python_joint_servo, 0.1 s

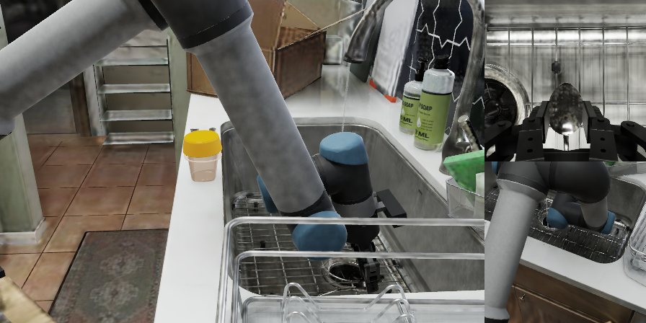R joints -220 -31 96 -169 -91 5, 617 -346 71, 19 -18 -96, -71 -70 -1, 30. Camera -108 -659 648, 68 61 -40, 66 -75 0
arm.servo_j([-3.836, -0.550, 1.668, -2.955, -1.593, 0.091])
arm.gripper.move(0.030)

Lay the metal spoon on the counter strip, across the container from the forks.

arm.servo_j([-3.839, -0.566, 1.648, -2.940, -1.595, 0.086])
arm.gripper.move(0.000)
